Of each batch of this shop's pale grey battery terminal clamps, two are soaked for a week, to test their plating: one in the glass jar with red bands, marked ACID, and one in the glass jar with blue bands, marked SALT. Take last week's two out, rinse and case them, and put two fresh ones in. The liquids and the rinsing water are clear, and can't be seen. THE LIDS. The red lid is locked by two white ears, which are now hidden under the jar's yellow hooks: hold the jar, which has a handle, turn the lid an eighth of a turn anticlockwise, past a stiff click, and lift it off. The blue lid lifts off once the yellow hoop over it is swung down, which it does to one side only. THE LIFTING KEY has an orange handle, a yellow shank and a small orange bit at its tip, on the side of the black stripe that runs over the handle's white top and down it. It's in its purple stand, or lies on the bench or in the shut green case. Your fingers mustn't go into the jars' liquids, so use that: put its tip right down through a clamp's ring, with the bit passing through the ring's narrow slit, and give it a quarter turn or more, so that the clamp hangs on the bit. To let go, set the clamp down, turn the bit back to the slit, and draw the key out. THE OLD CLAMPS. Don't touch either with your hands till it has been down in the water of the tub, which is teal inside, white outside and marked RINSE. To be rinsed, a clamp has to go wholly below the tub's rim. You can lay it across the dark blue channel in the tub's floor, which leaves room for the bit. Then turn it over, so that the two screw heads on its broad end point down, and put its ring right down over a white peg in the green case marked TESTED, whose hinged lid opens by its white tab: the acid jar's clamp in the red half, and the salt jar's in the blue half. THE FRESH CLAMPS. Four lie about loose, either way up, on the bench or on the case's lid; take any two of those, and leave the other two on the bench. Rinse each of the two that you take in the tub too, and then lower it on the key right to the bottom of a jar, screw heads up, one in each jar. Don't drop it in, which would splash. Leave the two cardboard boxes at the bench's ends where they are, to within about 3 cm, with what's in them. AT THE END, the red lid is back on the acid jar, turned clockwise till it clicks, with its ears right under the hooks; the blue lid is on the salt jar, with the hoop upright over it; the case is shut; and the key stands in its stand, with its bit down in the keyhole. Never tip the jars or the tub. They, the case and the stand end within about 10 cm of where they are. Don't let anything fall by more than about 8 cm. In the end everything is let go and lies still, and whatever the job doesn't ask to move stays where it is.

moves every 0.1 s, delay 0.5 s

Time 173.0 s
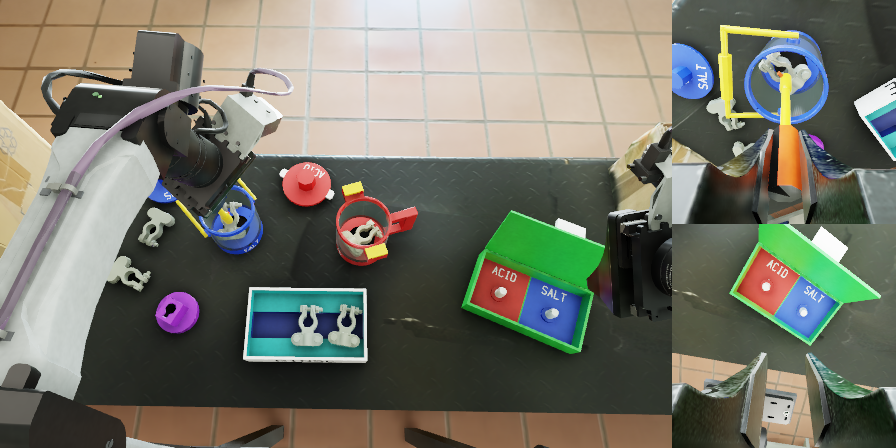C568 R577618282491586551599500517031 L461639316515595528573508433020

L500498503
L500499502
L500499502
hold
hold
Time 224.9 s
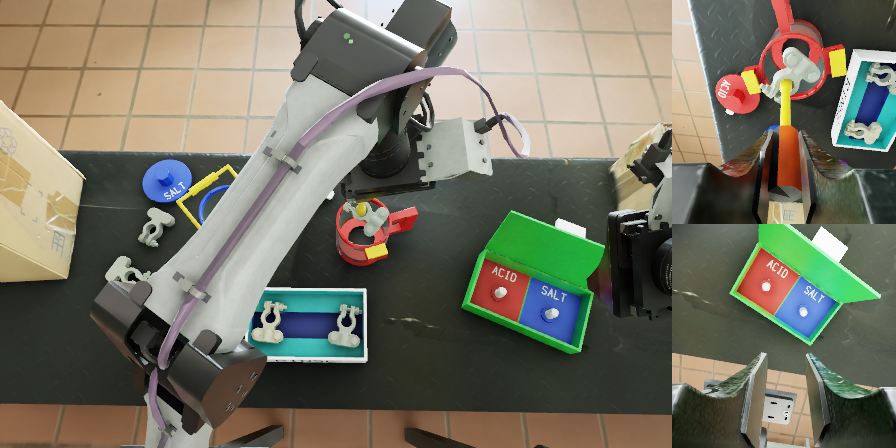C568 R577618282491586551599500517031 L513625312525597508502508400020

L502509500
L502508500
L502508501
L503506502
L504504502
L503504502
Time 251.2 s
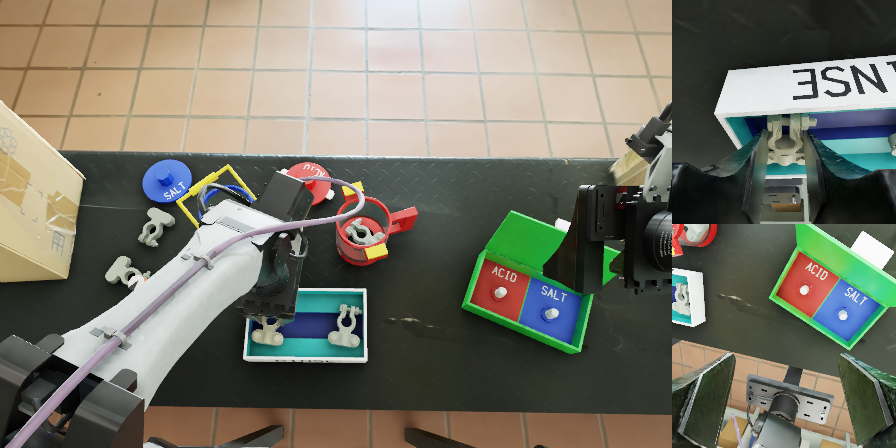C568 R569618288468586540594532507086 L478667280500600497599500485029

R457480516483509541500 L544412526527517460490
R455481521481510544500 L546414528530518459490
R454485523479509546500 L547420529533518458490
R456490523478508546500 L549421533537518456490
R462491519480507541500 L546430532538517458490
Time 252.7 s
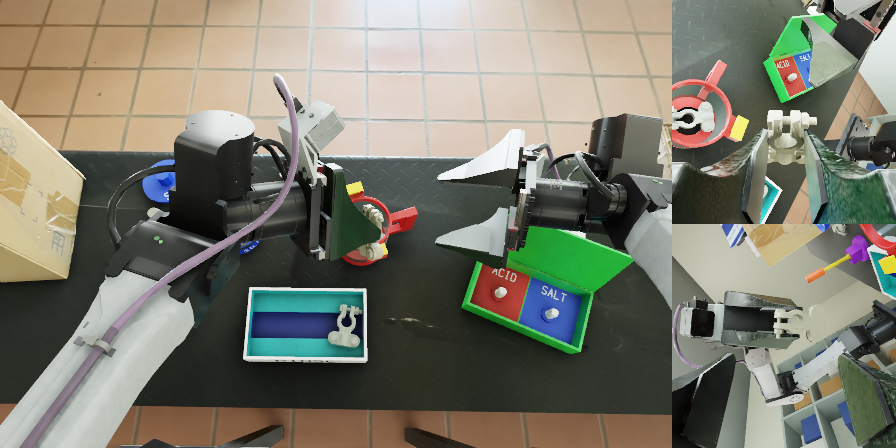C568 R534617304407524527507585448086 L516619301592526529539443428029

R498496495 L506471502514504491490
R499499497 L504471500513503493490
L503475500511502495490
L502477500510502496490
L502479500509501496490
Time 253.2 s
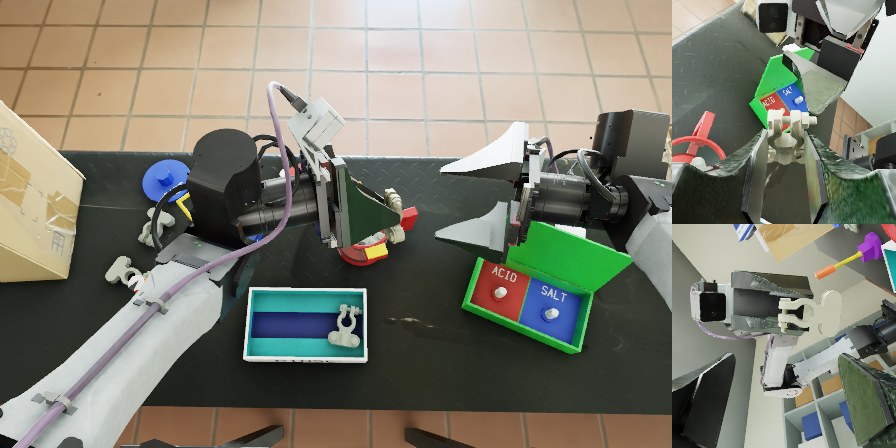C568 R533614303406520526505586449086 L521619305597507525525444421029

L502481500508501496490
L501483500507501497490
L501487500505501498490
L501490500504500499490
L500492501
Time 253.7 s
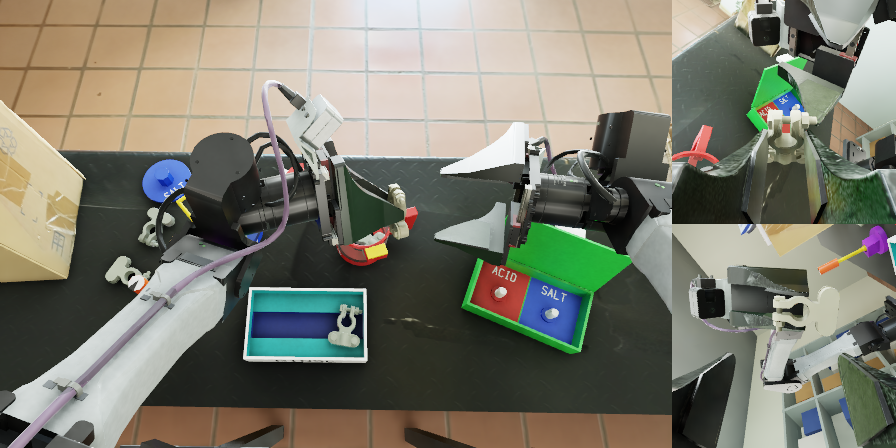C568 R533614303405519525504586449086 L521616305597503524522447418029

L500493501
L500493501
L500494501
L500495501
hold
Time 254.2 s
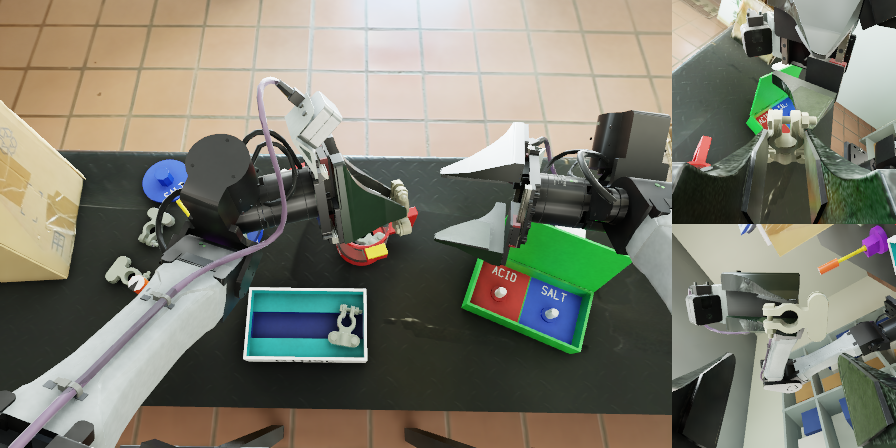C568 R533614303405519525504586449086 L522614305597501522520450416029

hold
L500502501
L500502500
L500502500
L500502500
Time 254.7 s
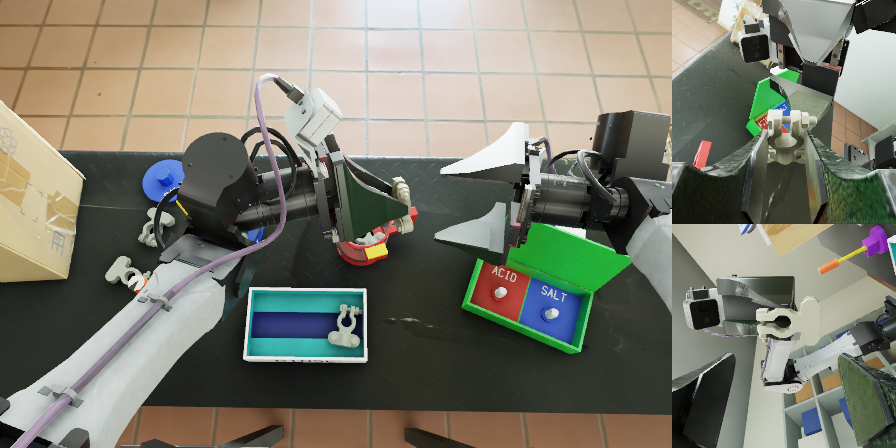C568 R533614303405519525504586449086 L522612305597499522519452415029

L499502500
L499502500
L499502500
hold
R497501503501501500500 L499502500
R494500506502501500500
R490500507503502499500
R488496508506502499500
R487494507507502499500 L500502500
R487494508507502499500 L500502500
R489494509507502499500
R491494509507502499500
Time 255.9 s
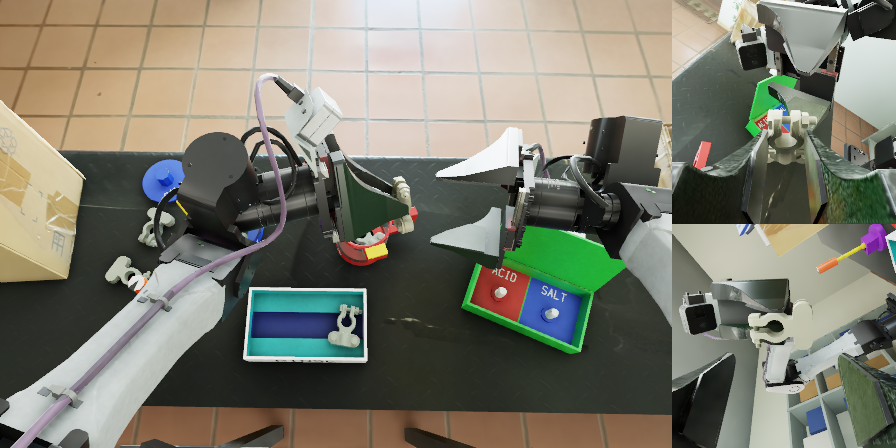C568 R530617303405520524504584446086 L522612305597499522519452415029

R492494509507503499500
R493493509507503499500
R492494508506502499500
R492494507506501499500
R494494506506501500500
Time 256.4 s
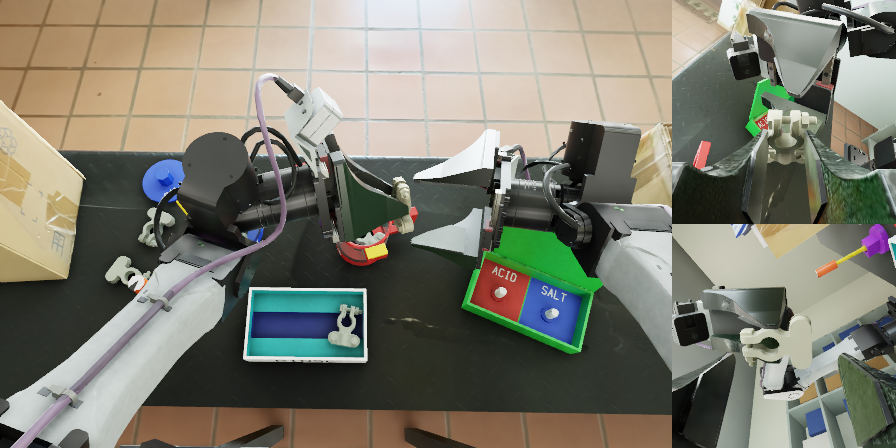C568 R525617303405520524504584447086 L522612305597499522519451415029

R498495506505502500500
R500495506505502500500
R501494506506502499500
R501494506506502499500
R501494506506502499500
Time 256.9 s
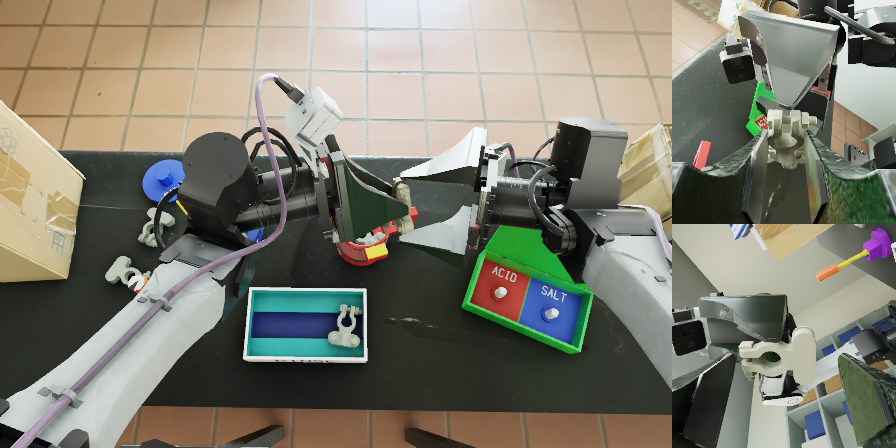C568 R522618304405520524505585447086 L522612305597500522519451415029

R501494505505501500500
R501495503504501500500
R500495502503501500500
R500497501
hold
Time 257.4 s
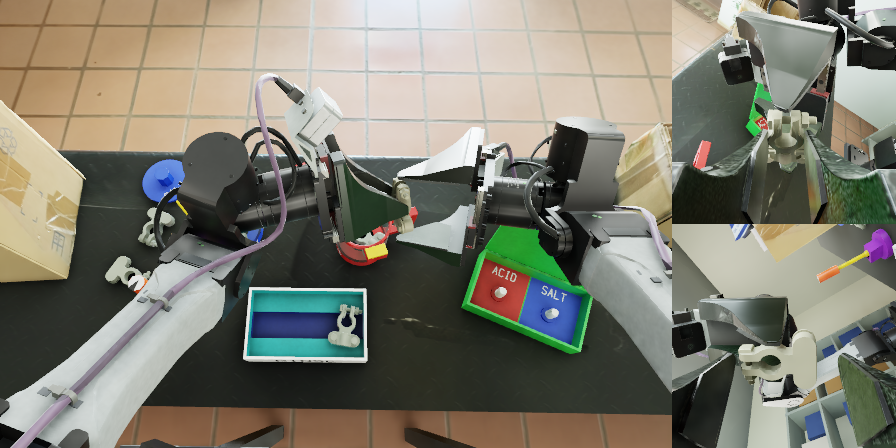C568 R522618304405520525504585448086 L522612305597500522519451415029

hold
hold
hold
hold
hold
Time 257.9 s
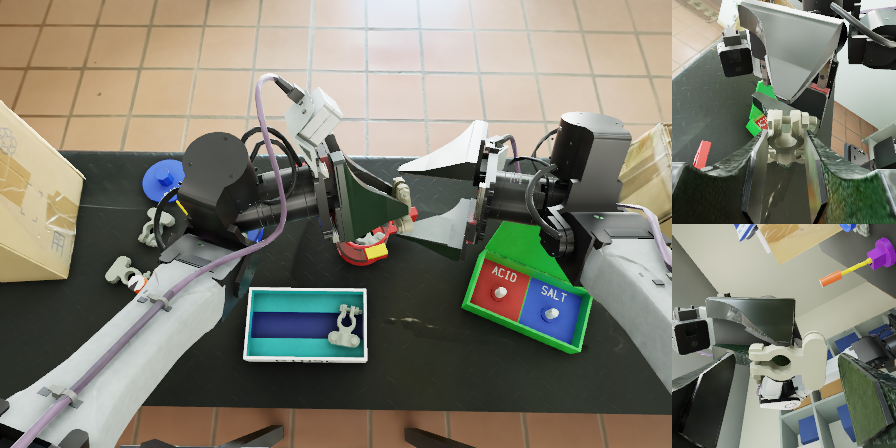C568 R522616305406519527504588452086 L522612305597500522519451415029

R500501499499500500460
R500501500499500500460
R500501500499500500460
R500499500499499500460
R500499500500499500460
R500499500499499500460
L500501499499501500523
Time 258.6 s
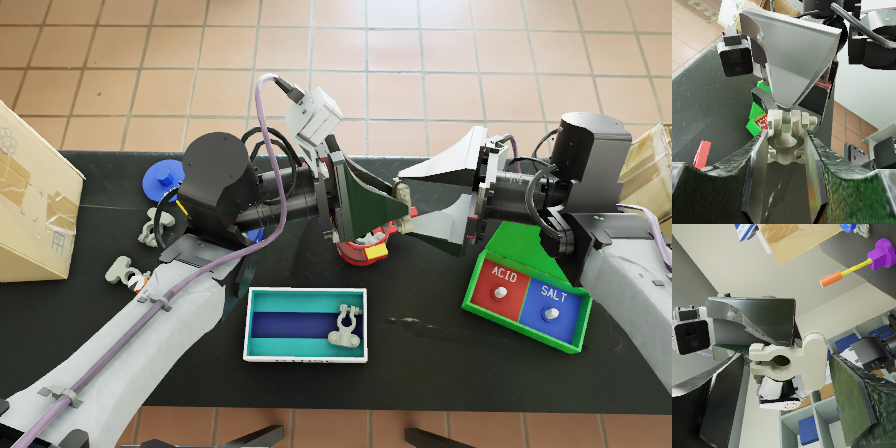C568 R522617305406519527504587451061 L522612305597499523520452415029

L500501499499501500523
L500501499499501500520
R500498501
R500497501
R500498501
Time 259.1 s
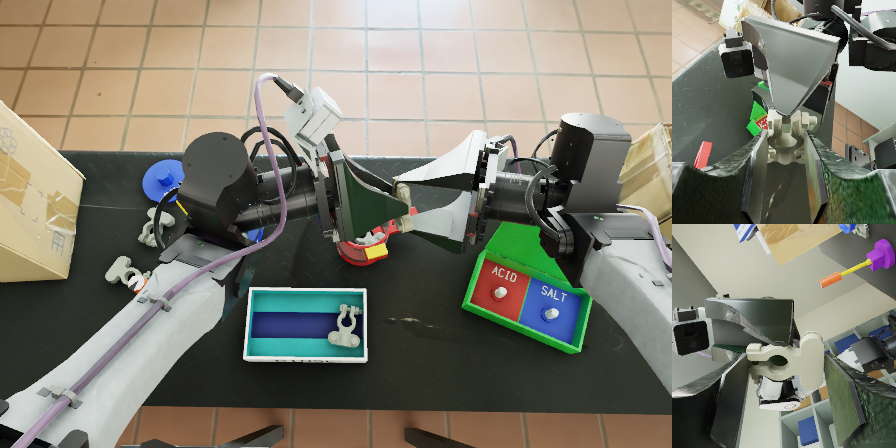C568 R522617305406520527504587451061 L522612305597499523520452415040

hold
R510501494499499500490 L487507496497500502500
R521503486498498499490 L474514492495500504500
R527503485499499495490 L463515487493498508500
R529503485500499492490 L456512486493495511500
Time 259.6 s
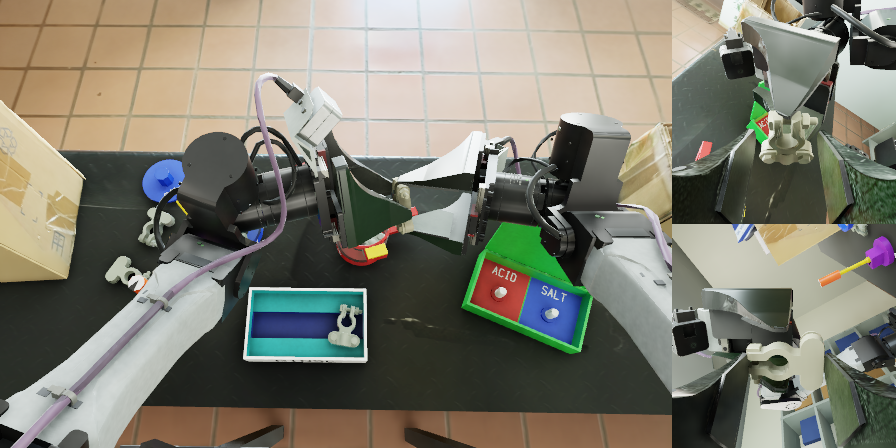C568 R522616305406520527504587451061 L522612305597499523520452415051

R525505484502498485490 L458509483493493514500
R524510484503498478490 L461512481492492517500
R529515485505499469490 L460515481490491520500
R535517485508499462490 L457513484489489522500
R541521486510500457490 L449512484489486525500
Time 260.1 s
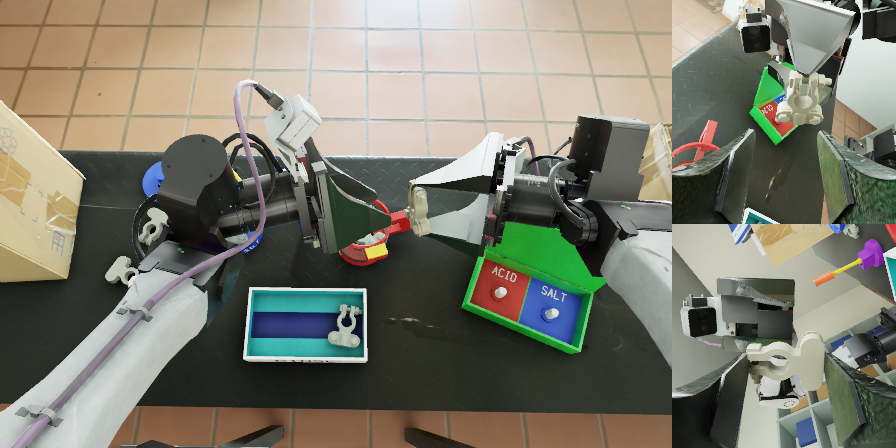C568 R530615304408525528510588454062 L511614303596507528527449418051

R544524486511500454490 L444515480488485528500
R546530486513501452490 L433515476486482533500
R548532489516502451490 L425514473485480536500
R550542492518503451490 L416512471484477539500
R551556494517504451490 L412511468483476541500
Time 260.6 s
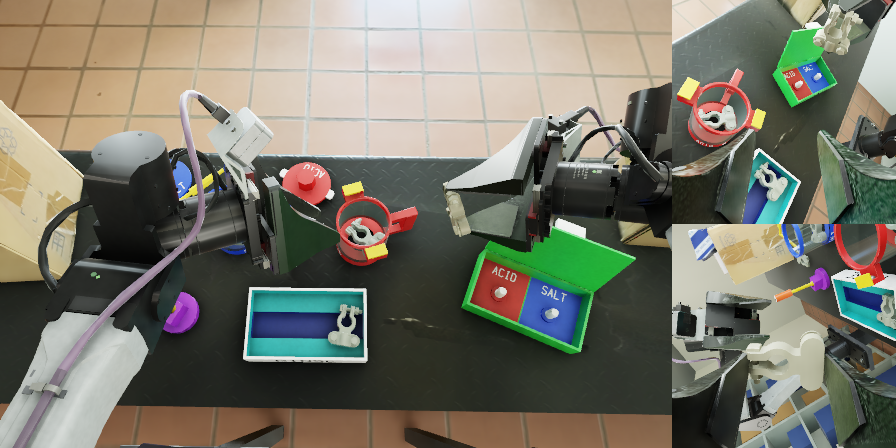C568 R542616303424554535545583468062 L494615298586531540551452428051

R549567498517504452490 L415509467483477539500
R549569503519504453490 L419507468483478537500
R543564503518503458490 L435505472486483529500
R538557503518502463490 L449504477489487523500
R529541508514502473490 L468503484492493515500
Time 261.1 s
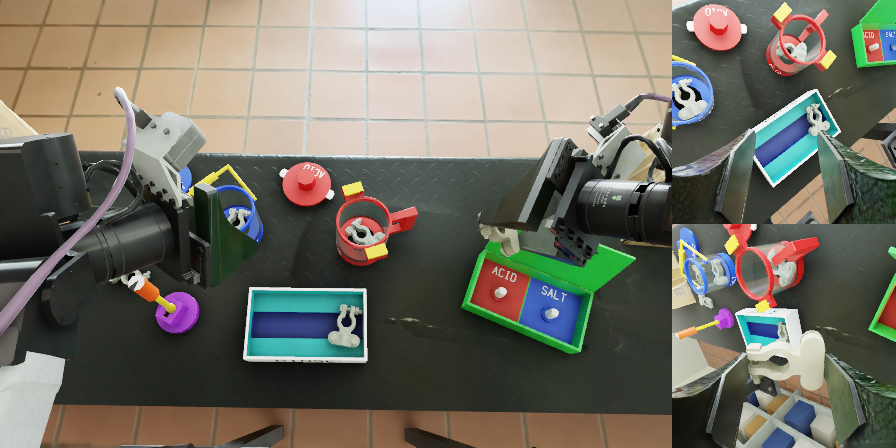C568 R556630296463580547583551479062 L465616294550567555586474455051

R523530510511503482490 L482500490495496509500
R518517514508503488490 L490498494497498505500
R513516511504503492490 L493497496498499503500
R510513507502503494490 L494496497499500503500
R508511504502502495490 L495496498
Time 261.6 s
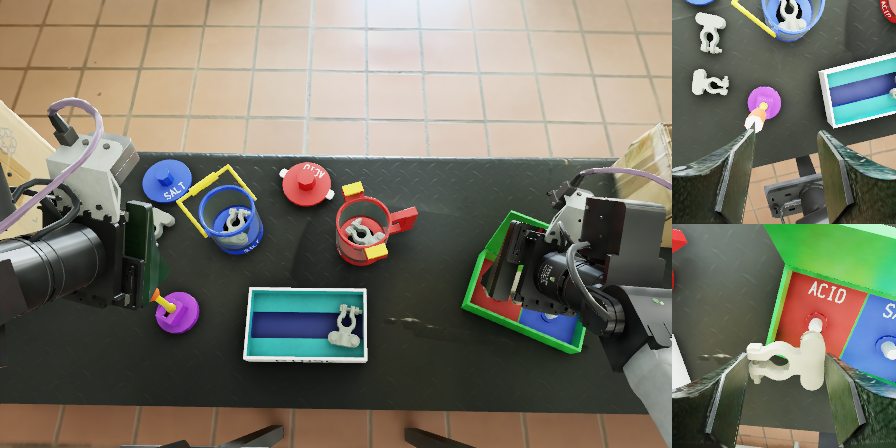C568 R565658288494585552597517485062 L446619287517584552597496475051

R507507503503502495490 L496497499
R507507503503502495490 L497500499
R507507502502502495490 L498501499
R507507501502502496490
R506505501502502497490
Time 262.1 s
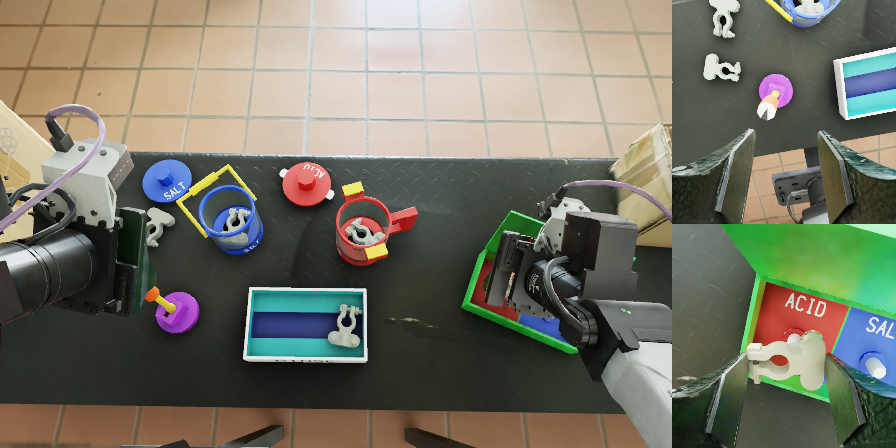C568 R567661291498584553598512484062 L444618286514584552597499476051

R504502503502502498490
R503500503
R502499502
hold
hold
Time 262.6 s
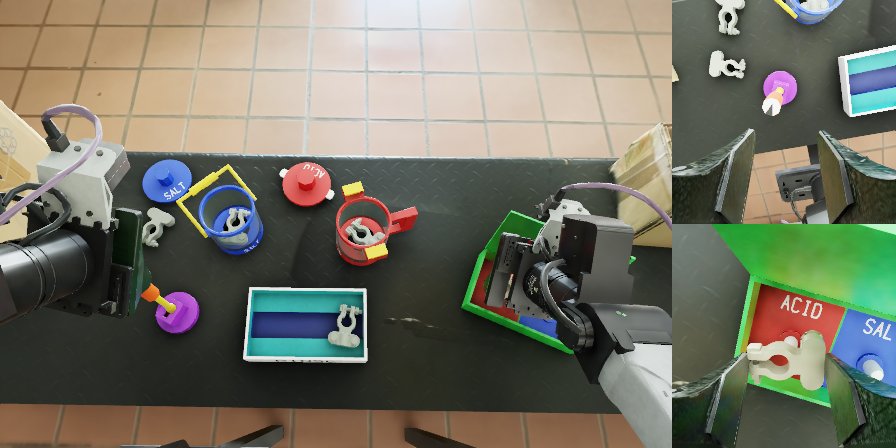C568 R568663291500584554598510484062 L443618285513585551597500476051

hold
R499503498498500500490
R499506497497500500490
R499508497496500500490
R499509496495500501490
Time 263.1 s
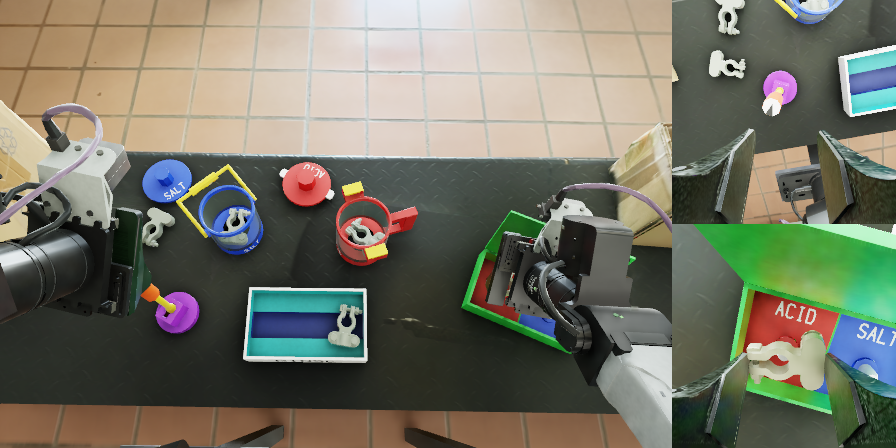C568 R569663291502583556598509483062 L443618286513585551597500476051

R499509496495500501490
R499508496496500501490
R499508496496500501490
R499509495495500501490
R498510494495500501490
R498508494495500501490
R498505495496500501490
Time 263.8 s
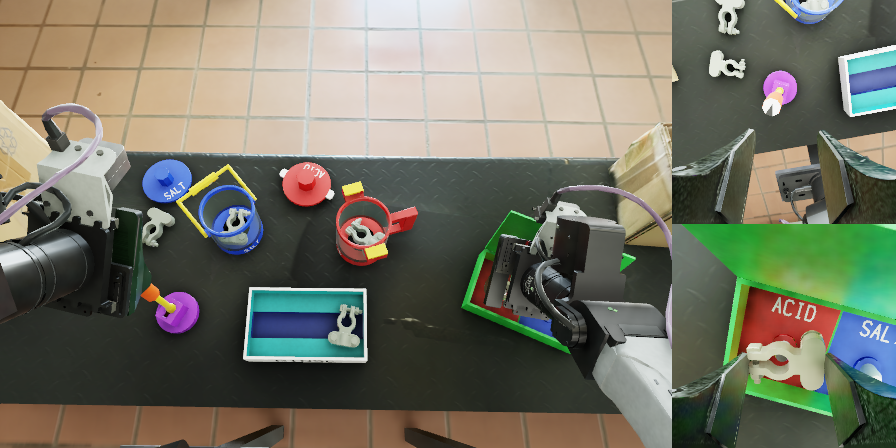C568 R569665291502585552598508482062 L443618286513585551597500476051

R499506496498500500490
R500508498
R500507498
R500508498499500499490
R500509497
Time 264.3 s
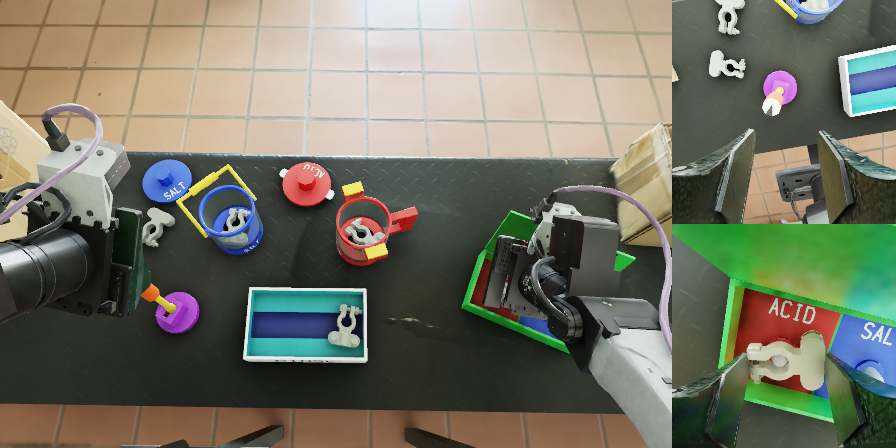C568 R569667291503587550598507482062 L443618286513585551597500476051

R500508497498499499490
R500506497
R500506497
R500506496
R500506496
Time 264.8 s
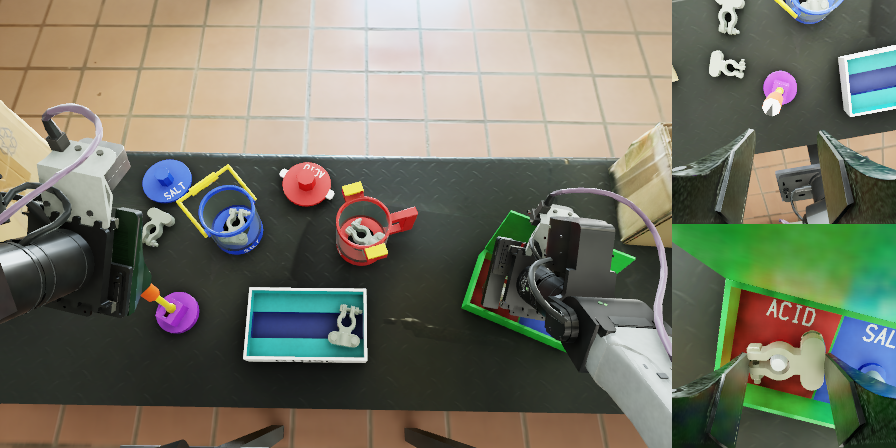C568 R569669291503586550598507482062 L443618286513585551597500476051

R500506497
R500506497
R500500500500500500490
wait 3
R500500500500500500514 L511501498498508502523
R500500500500500500508 L521501495497516504523
R500492495497500500507 L540501493496529506514
R499484488494500500500 L553502490495538508500
R499470485493496500500 L561507490494543510500
R498456486494493500500 L561512490494544511500
R502442483496487499500 L561523490495545512500
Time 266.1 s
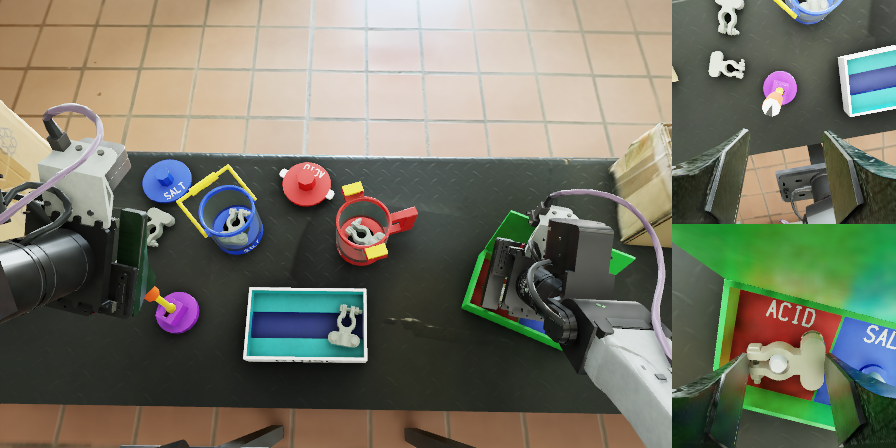C568 R569669291503586551598507482071 L446618286515585550596501471073

R504436475495482499500 L560530491496545512500
R508431470495480499500 L559542491497545511500
R508428467495478500500 L558554493498544511500
R507431468495478500500 L555564493497543511500
R505436470495479500500 L554567494497541510500
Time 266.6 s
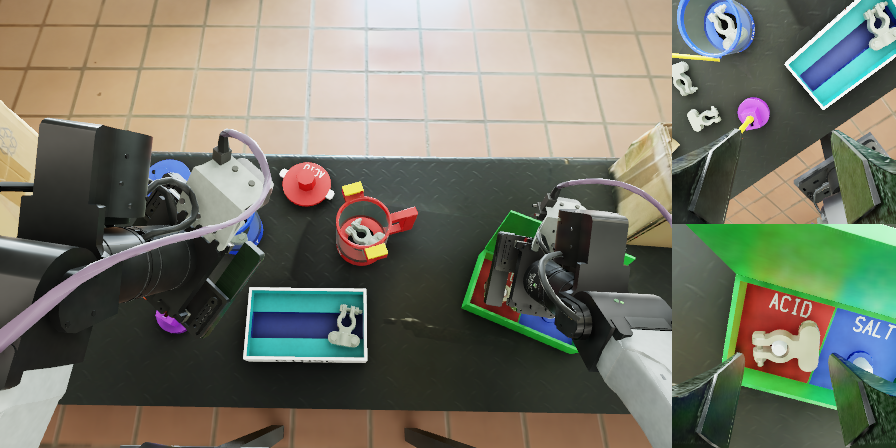C568 R570656291503586551599504488070 L476621283533590529558505419073

R500450473495483501500 L546562496499535508500
R497463477495486502500 L539557497499529506500
R493484480493490503500 L521548496499519504500
R492496483493493504500 L507543494499511503500
R491500486494495505500 L498530493499506503500
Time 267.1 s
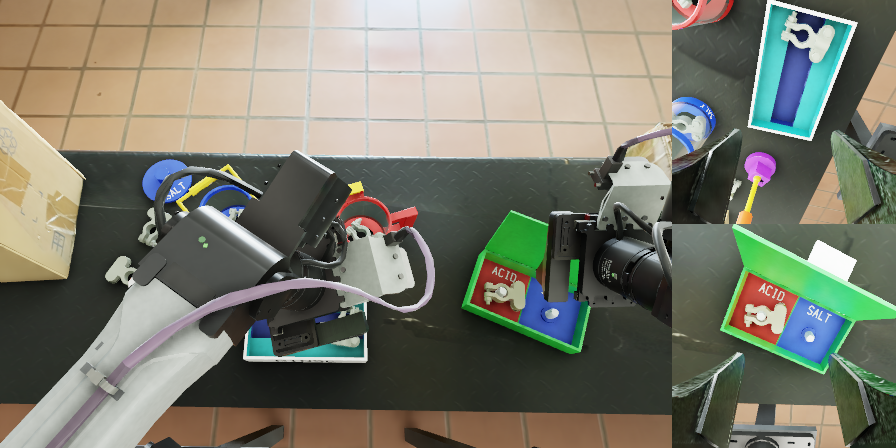C568 R578626287499583556600497507070 L501642278531595503504502400073

R492499489496497505500 L497519493499504502500
R493498490497497504500 L499511495499503502500
R493497491497498504500 L496511492498503503500
R494497493497498503500 L495511491498503503500
R496497495498499503500 L495511490497503504500
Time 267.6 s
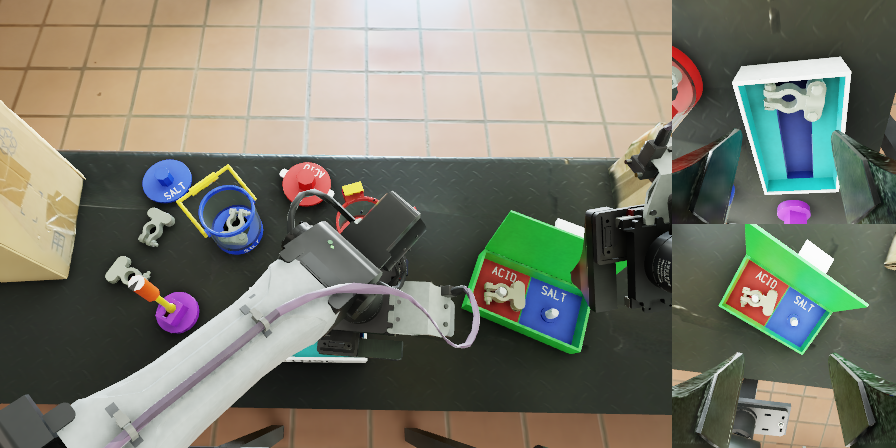C568 R579620284495584554599496515070 L508656277527596496485500401073

R498500497 L495509492497502503500
R499501498 L496506495498501502500
L496503496
L498501498
hold
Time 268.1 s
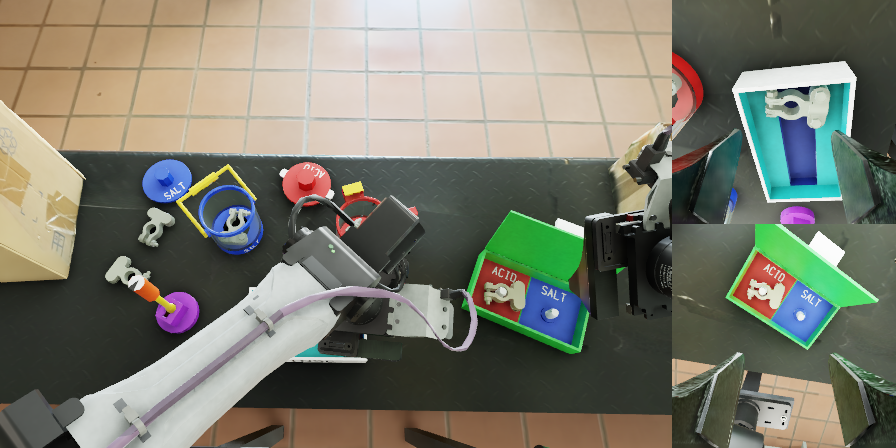C568 R577619283492585552599499517070 L508658277527596497484501401073

hold
hold
L502507501501501500500
L504515502502501499500
L504519501
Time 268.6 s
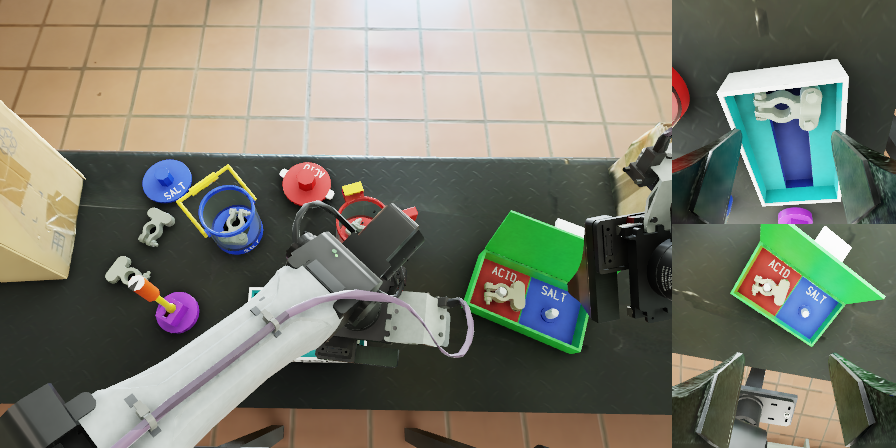C568 R577619282490586550598501517070 L507659276526597495482499402073

L505520502
L504516503
L503515503501500499500
L503510503
L503506503
L503502503
L502501502
L501501502
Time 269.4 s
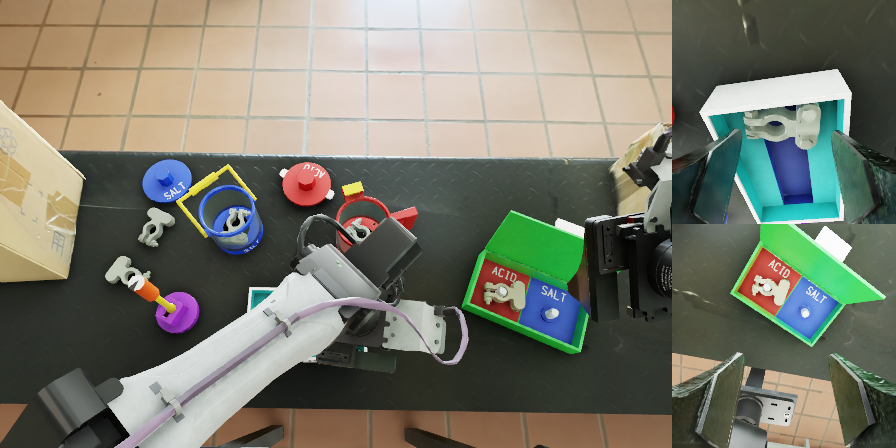C568 R577619282490586550598501517070 L507667275525597494481499402073

hold
hold
hold
hold
hold
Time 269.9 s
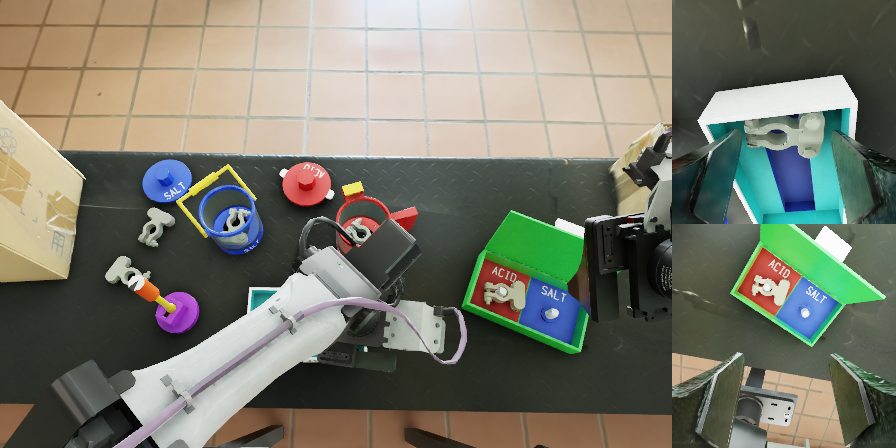C568 R577619282490586550598501517070 L508668275525597494481499402073

hold
hold
hold
L500500500500500500460
L500500500500500501460
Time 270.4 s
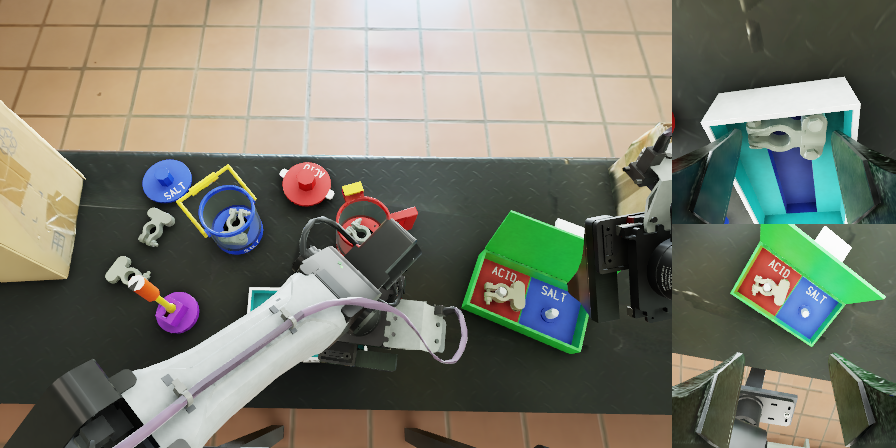C568 R577619282490586550598501517070 L508668275526597495481500402073

L500500500500500500460
L499500499500500501460
L499500499500500501460
L497488497499500502490
L494476494498500503490
L503459493496498497490
L514443493496495490490
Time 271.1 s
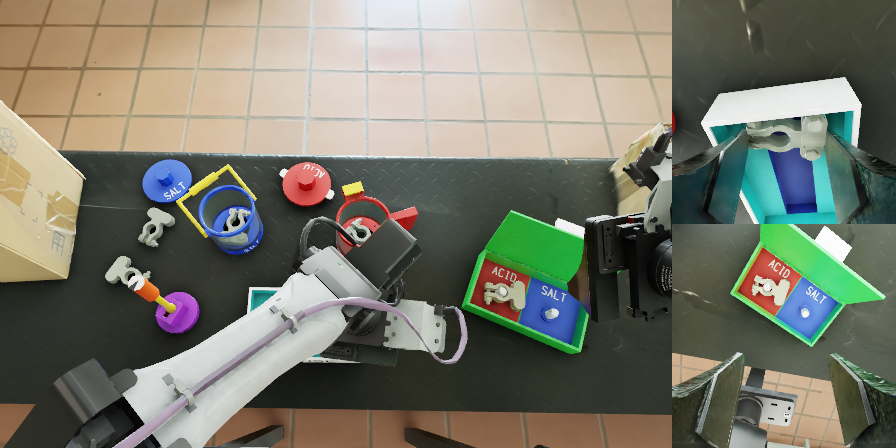C568 R577619282490586550598501517070 L508668276526596495481500402061

L527424492495488475490
L534411488493483464490
R487499497496503510483 L538403486491479455490
R473499495491505521483 L541399488490478451490
R459496496485508533490 L539403492489479448490
R449496494479510541500 L538406498491481446490
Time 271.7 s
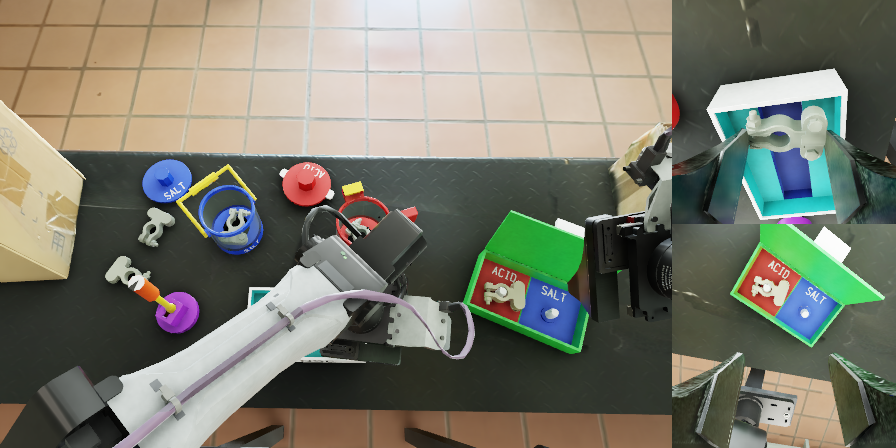C568 R577619282490586551598501517070 L512655274534594493485498401061

R444495492476511545500 L528421503491482448490
R443494490475511547500 L522430506492484450490
R446492488477510544500 L515439511494486453490
R450489489479509541500 L511441515498488454490
R451485491480510542500 L507443518501490457490
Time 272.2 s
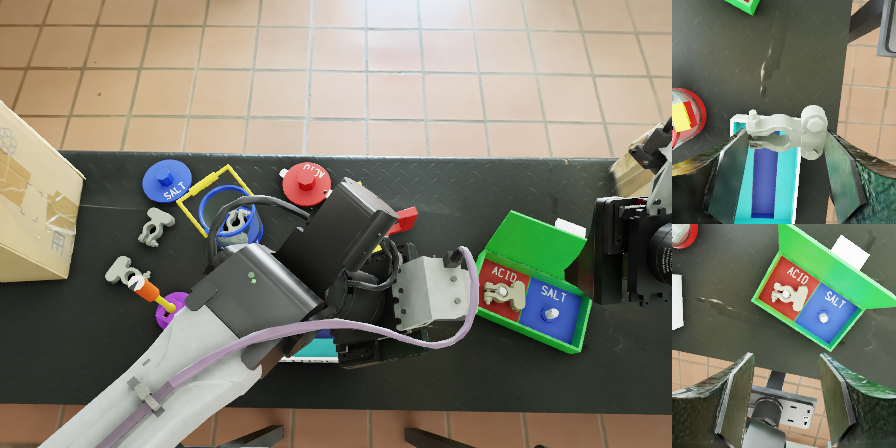C568 R571618286476585546597522510053 L521628272575567500508491401061

R450485493479510544500 L503444519504491459490
R447488494476510548500 L500444518506491461490
R446489498474510550500 L497445517508491462490
R449490498475510548500 L496449516508492464490
R452489498476508546500 L494455517506491466490
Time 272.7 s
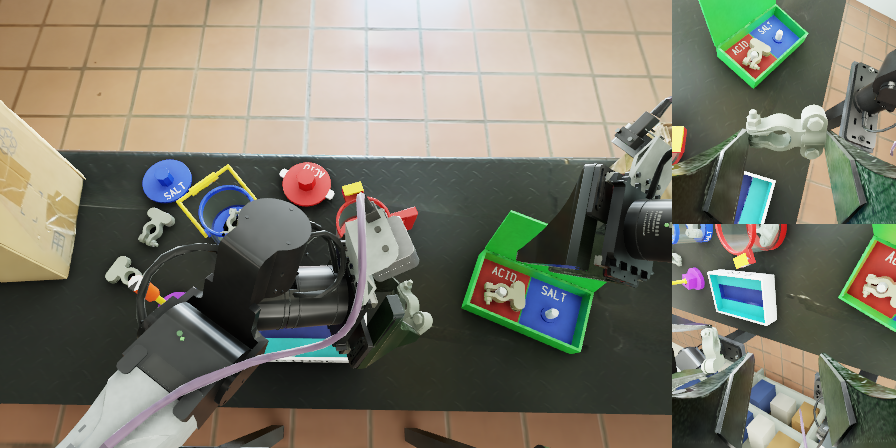C568 R557616288444575536578563491053 L523621276594529515524468408061

R462489493481506537500 L494464516505491471490
R470486489486504529500 L493469514504491475490
R482483491493502520500 L494465510507493480490
R489485492496500514500 L494463507509495485490
R494489494497499510500 L495461504510496488490
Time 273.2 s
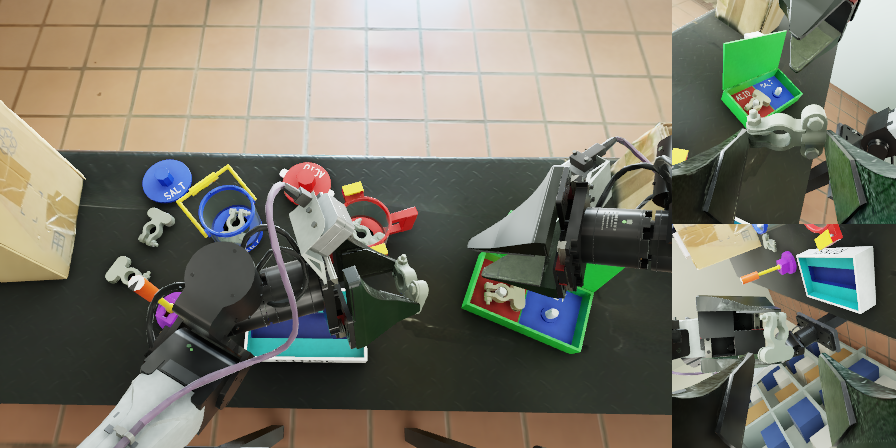C568 R539618288417547528535585461053 L522619282596499528524454415061

R495493491496498508500 L495466504509497490490
R495495489496498507500 L495470504508497491490
R495496488496498506500 L495472503508497492490
R496497489497498505500 L496476503507497493490
R497497492499499503500 L497481501506498495490
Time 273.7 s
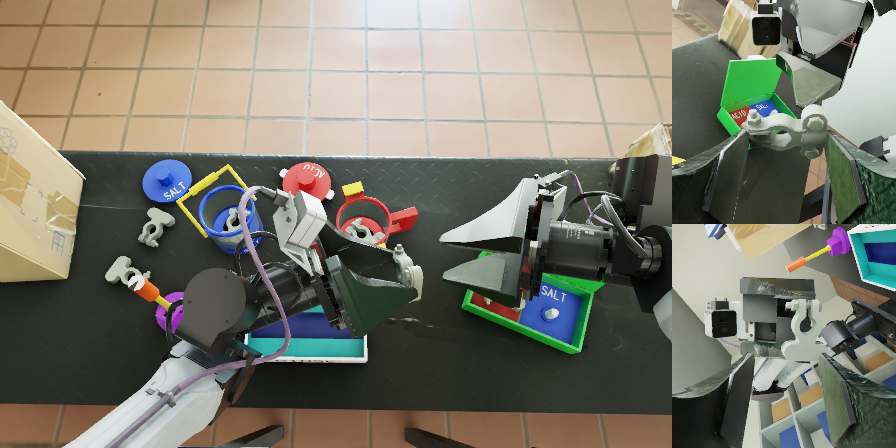C568 R533615288410532530516587453053 L522619285593487533522448418061

R498498495 L498485500505499497490
R499500497 L499489500504499498490
L500493500
L500497501
hold
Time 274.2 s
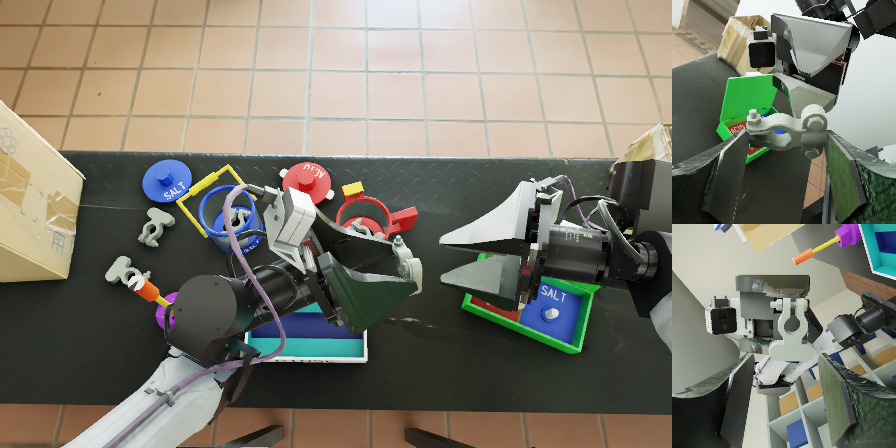C568 R532614286408528528512587452053 L521614286592480535521450416061

hold
hold
R496501505
R491500509501501500500
R486501510
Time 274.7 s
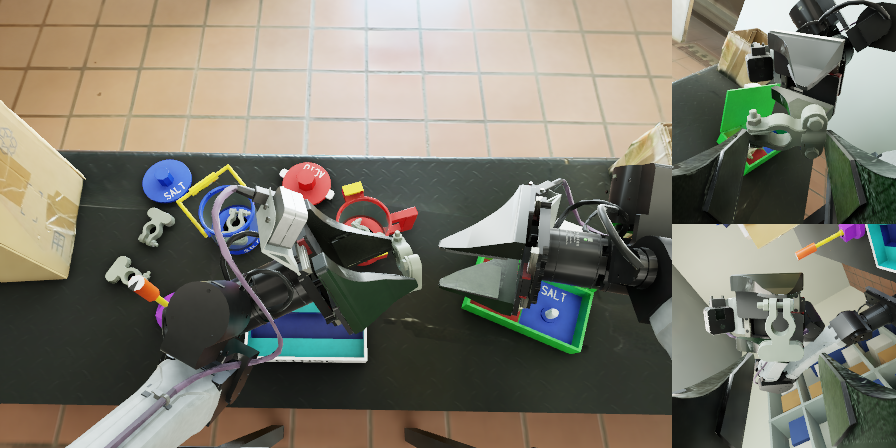C568 R532614285408527528511586451053 L520612286591477535521452415061

R485501510503501499500
R487500510504502499500
R489501512504503498500
R491502512503504498500
R492501512503504498500
R493502511503503498500
R492503509503503497500
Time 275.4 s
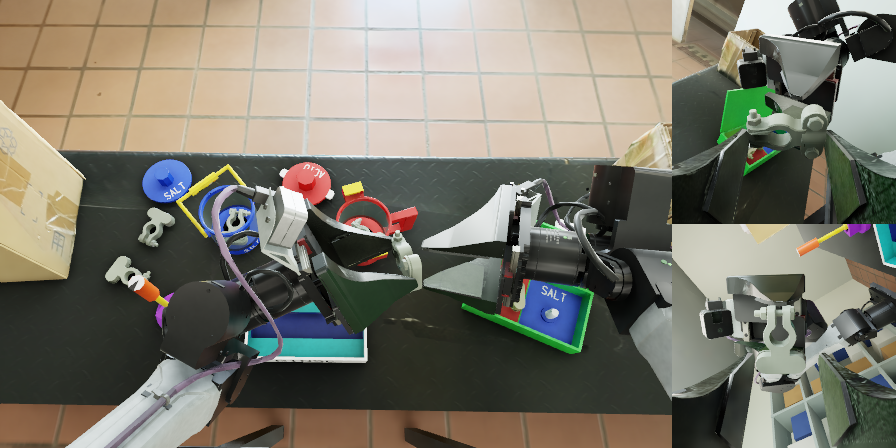C568 R526614286406525525510586451053 L520611286591477535521452415061

R495503509503503497500
R498503508503503497500
R501502509503504497500
R501501508503503497500
R501502507503503498500
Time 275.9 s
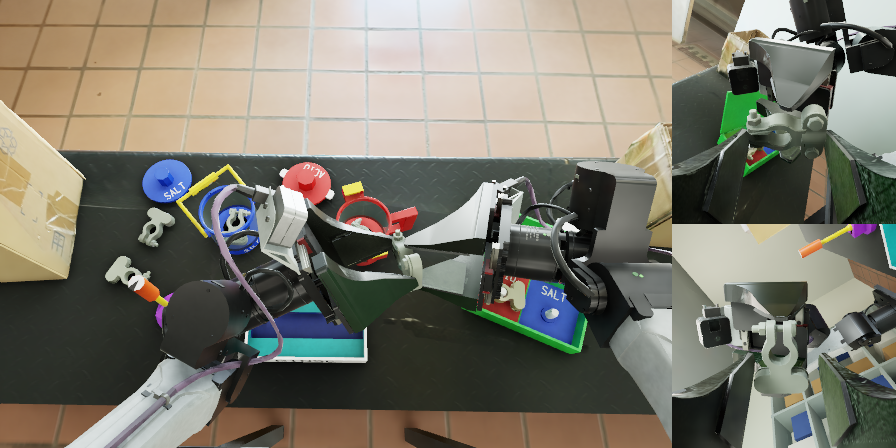C568 R522615287406525524510586451053 L520611286591477535520452415061

R501502507503503498500
R501501506503502498500
R501501504
R501500502
hold
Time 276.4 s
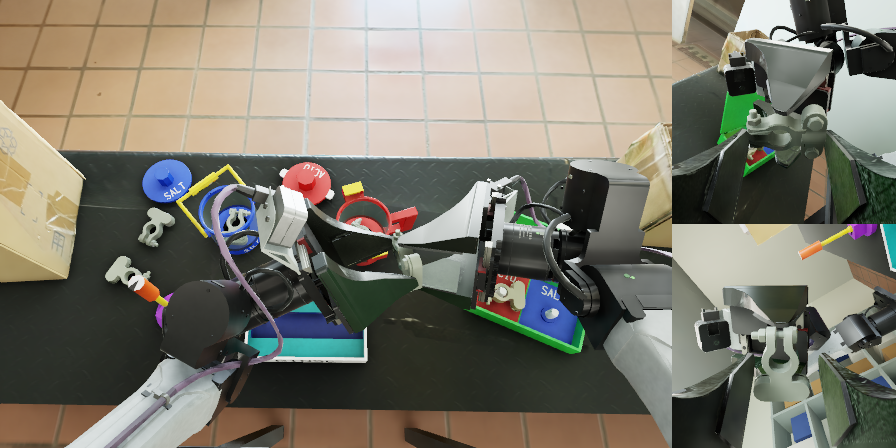C568 R521615287407525525510586451053 L520611286591477535520452415061

hold
hold
hold
hold
hold
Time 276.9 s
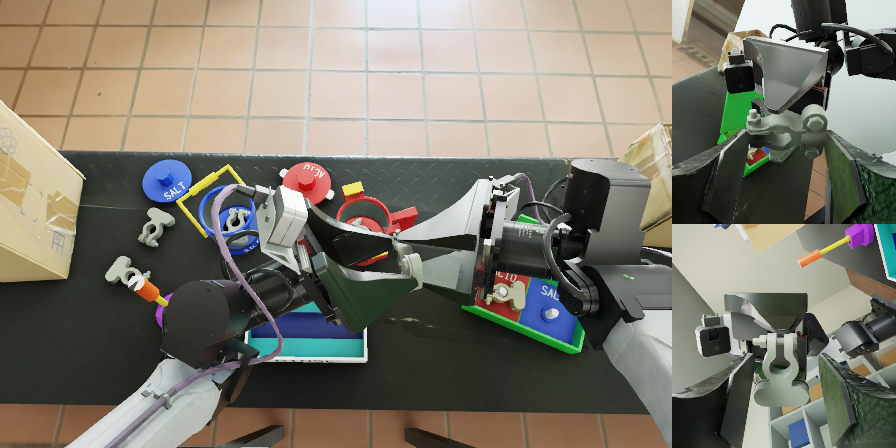C568 R521616289408527527511587452053 L520611286591477535520452415061

hold
hold
hold
hold
hold
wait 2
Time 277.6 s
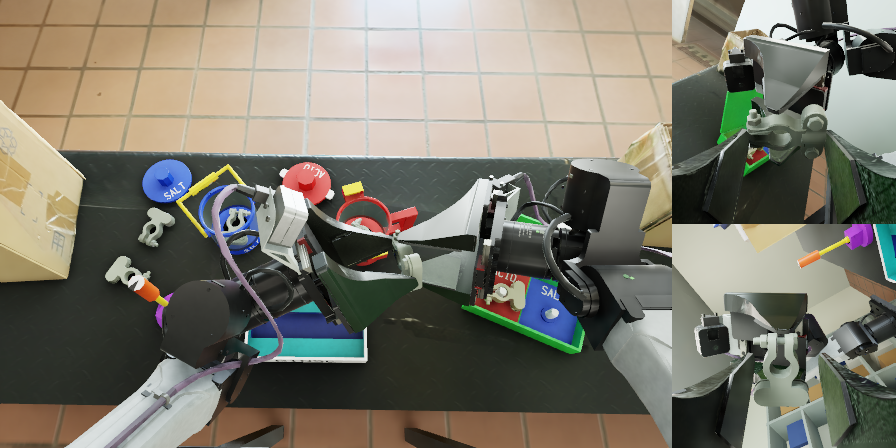C568 R521616289408527527511587453053 L520611286591477535521452415061

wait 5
R500500500499500500460
R500500500499500500460
R500500500499500500463
R500501499499500500473
R500501500499500500473
